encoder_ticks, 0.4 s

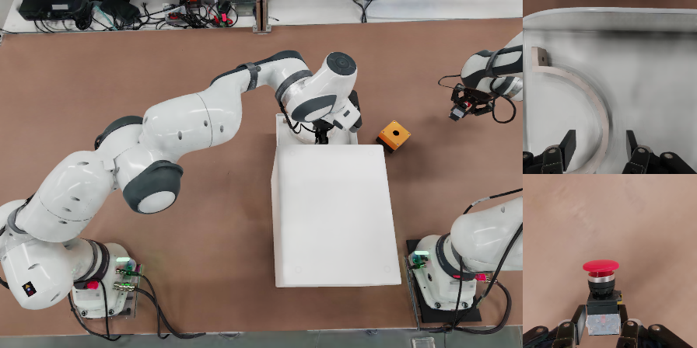R joints -7 14 -11 -134 8 148 19, 493 -686 80, 1 1 -100, -68 -73 -1, 36. L joints -57 55 -9 -54 8 109 24, 376 -160 139, 2 -1 -100, -100 -2 -2, 53. Camera -95 12 1038, 36 1 -93, -2 -100 -2
1970,2208,1924,525,2134,3732,2264,36,1395,2679,1949,1436,2145,3293,2325,53

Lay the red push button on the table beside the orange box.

1988,2117,1923,462,2083,3707,2218,0,1434,2537,1946,1288,2125,3290,2271,61
